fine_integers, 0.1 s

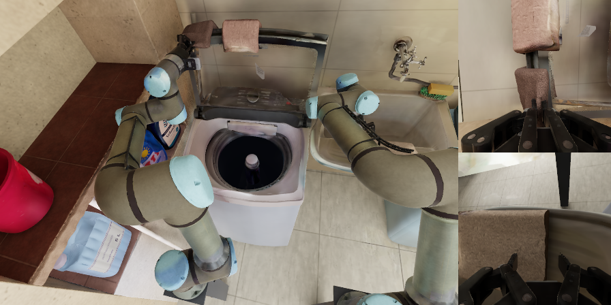R 634 -306 109, -30 -36 -88, -12 93 -34, 71. L 745 392 505, 97 0 -23, -23 0 -97, 10. Camera -52 -3 1047, 51 22 -83, 21 -97 -13
63411,-30646,10885,967,-27675,5099,7073,74494,39180,50461,-13793,13804,-10855,956

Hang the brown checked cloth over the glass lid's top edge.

63416,-30650,10876,968,-27680,5094,7031,74624,39112,49525,-13917,13898,-10802,33
